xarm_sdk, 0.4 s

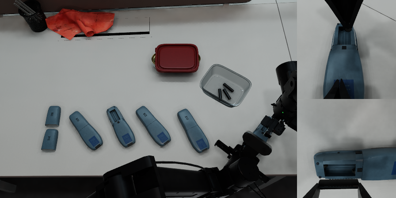R 334 -291 67, 0 0 -100, -78 62 0, 42. L 268 -228 29, 70 -55 -46, -63 -78 -3, 0. Camera 13 8 882, 43 9 -90, 5 -100 -8
right.set_servo_cartesian([334.1, -290.9, 67.5, 179.9, -0.1, -128.5])
right.set_gripper_position(403)
left.set_servo_cartesian([267.7, -228.4, 28.7, -176.0, -62.5, -42.6])
left.set_gripper_position(0)

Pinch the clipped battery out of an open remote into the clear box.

right.set_servo_cartesian([334.1, -290.9, 70.8, 180.2, 0.2, -128.1])
right.set_gripper_position(359)
left.set_servo_cartesian([270.0, -234.1, 48.0, -179.6, -65.8, -38.8])
